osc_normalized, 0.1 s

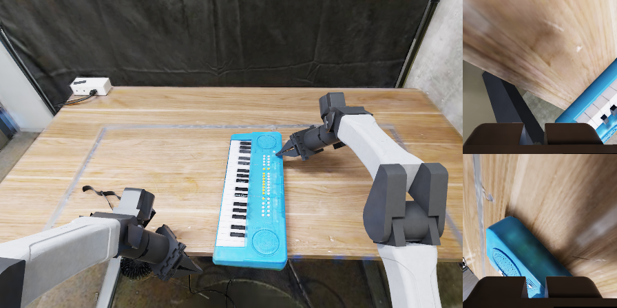R 573 -105 59, 38 51 -78, -73 -35 -59, 0. L 246 106 27, 16 -54 -82, 65 -57 50, 0. Camera 29 25 621, 69 2 -72, 1 -100 -1

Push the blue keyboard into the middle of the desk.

[0.008, 0.094, 0.000, 0.006, -0.049, 0.041, 1.00, 0.000, 0.000, 0.000, 0.001, 0.010, 0.002, 1.00]
